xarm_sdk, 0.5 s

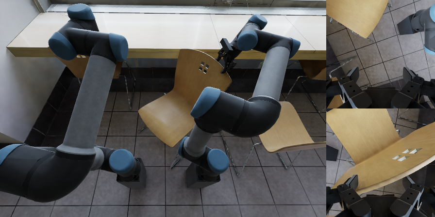R 515 -309 87, 6 28 -96, 98 19 11, 85. L 340 316 168, 0 0 -100, -94 34 0, 84. Camera -192 48 684, 55 -1 -83, 0 -100 1
right.set_servo_cartesian([514.6, -309.1, 86.7, 173.2, -15.1, 102.6])
right.set_gripper_position(849)
left.set_servo_cartesian([339.8, 315.6, 168.1, 179.9, 0.0, -109.6])
left.set_gripper_position(844)

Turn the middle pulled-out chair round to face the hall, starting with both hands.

right.set_servo_cartesian([531.6, -303.4, 85.5, 173.8, -15.5, 106.2])
left.set_servo_cartesian([339.9, 315.9, 168.3, 180.0, 0.0, -109.6])
left.set_gripper_position(845)
